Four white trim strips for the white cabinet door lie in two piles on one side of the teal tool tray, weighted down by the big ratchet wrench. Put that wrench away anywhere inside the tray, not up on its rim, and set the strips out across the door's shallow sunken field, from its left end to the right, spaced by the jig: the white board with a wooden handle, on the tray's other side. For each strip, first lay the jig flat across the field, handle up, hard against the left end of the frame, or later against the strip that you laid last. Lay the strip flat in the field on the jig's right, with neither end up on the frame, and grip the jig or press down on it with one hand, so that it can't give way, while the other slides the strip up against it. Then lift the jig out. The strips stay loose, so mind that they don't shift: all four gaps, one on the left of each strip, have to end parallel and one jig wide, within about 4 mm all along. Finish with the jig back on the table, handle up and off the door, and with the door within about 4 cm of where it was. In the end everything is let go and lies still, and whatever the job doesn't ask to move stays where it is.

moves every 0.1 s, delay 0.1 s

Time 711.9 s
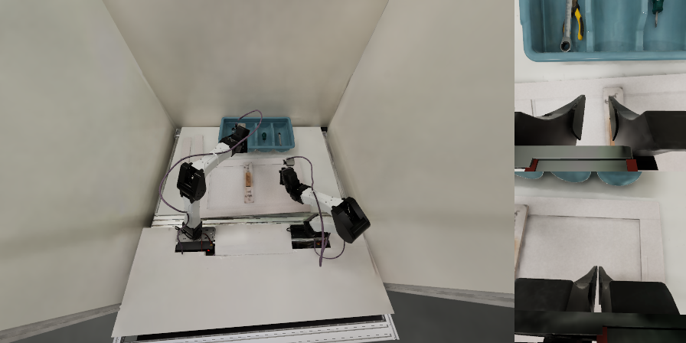C560 R543724375493549587600499508003 L482711400498574567600501501056

L516527438483495499500
L511520451487496499500
L508513461490496499500
L506506472493497498500
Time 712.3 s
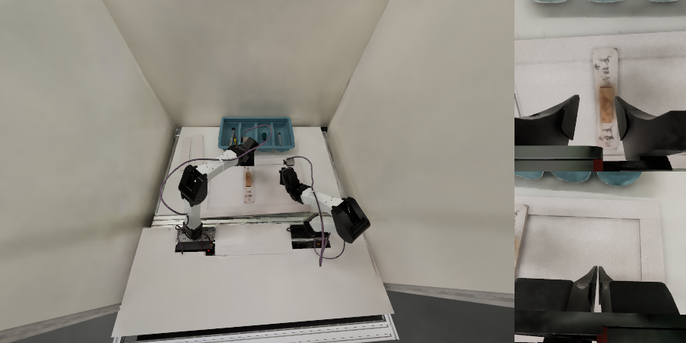C560 R543724375493549587600499508003 L487719386496583556600503503056

L504501480495498498500
L502497487497498498500
L500496491498499498500
L500496492
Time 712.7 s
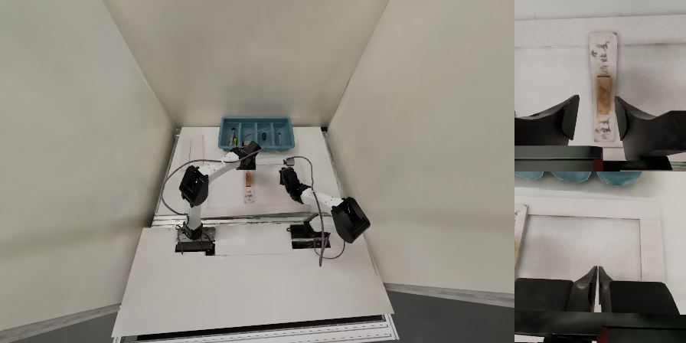C560 R543724375493549587600499508003 L488720383495584554600502505056

L500495493
L500495494
L501494495
L501494495
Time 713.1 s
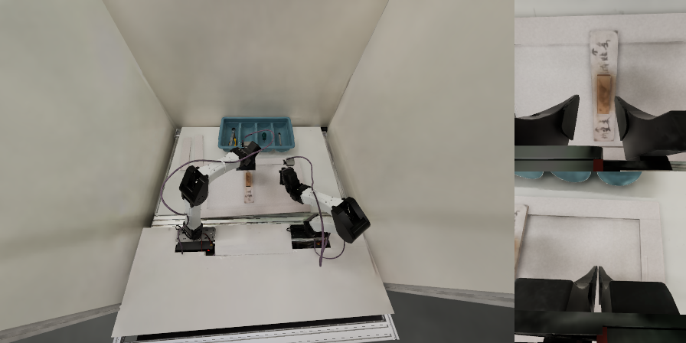C560 R543724375493549587600499508003 L487720383496585553600502505056

L501494495
L500496497
L500499498
L499502499
